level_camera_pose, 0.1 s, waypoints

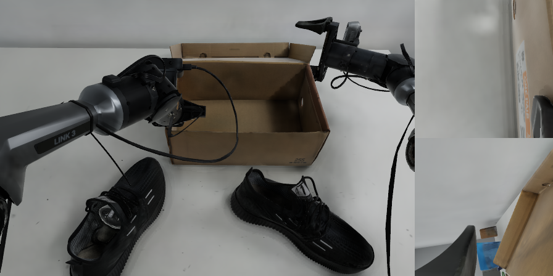R 229 429 632, -81 12 57, 5 99 -13, 99. L -68 457 419, 2 83 56, 100 0 -2, 11. Camera 564, 1 78 62, 100 -1 0
R557607408419512557505599487099 L483614355502583556600500498011

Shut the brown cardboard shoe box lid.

R557595410423509563518598508100 L483614355502583555600500497000
